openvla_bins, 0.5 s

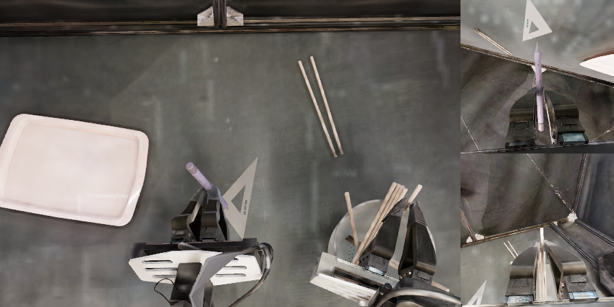R 188 60 508, 33 -86 38, 94 32 -10, 3. L -26 52 607, 13 -68 73, -95 12 28, 8. Camera 703, 0 -29 -96

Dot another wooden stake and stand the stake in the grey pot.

127 136 142 135 130 128 0 128 128 128 128 128 128 0
